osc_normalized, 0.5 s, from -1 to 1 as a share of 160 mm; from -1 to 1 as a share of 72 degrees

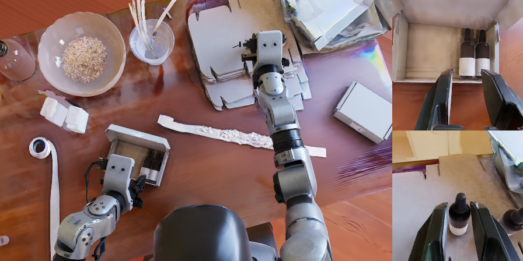R 468 -174 80, 90 -4 -43, -4 -100 0, 20. L 193 133 55, 48 -35 -81, -36 -91 18, 28. Camera 118 11 1029, 16 -2 -99, -12 -99 0

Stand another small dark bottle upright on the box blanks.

[0.010, 0.009, 0.037, 0.003, -0.006, -0.003, 0.07, 0.088, -0.067, -0.171, 0.000, -0.001, -0.008, 0.32]
